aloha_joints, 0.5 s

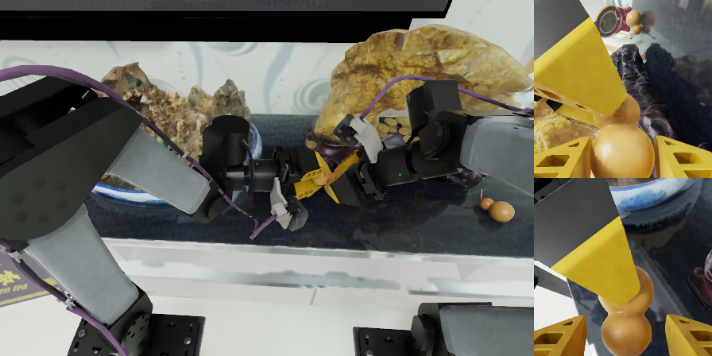R joints 4 74 44 -37 -46 -44, 253 -93 121, 22 74 -63, 88 -43 -21, 46. L joints -30 97 28 52 48 101, 261 -65 117, 18 -97 -19, -5 18 -98, 34. Camera -84 -4 546, 62 6 -78, 7 -100 -3
[-0.531, 1.689, 0.495, 0.910, 0.840, 1.768, 0.36, 0.068, 1.290, 0.760, -0.640, -0.809, -0.772, 0.50]

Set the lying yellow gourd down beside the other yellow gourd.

[-0.531, 1.689, 0.495, 0.910, 0.840, 1.768, 0.29, 0.068, 1.290, 0.757, -0.634, -0.809, -0.772, 0.37]
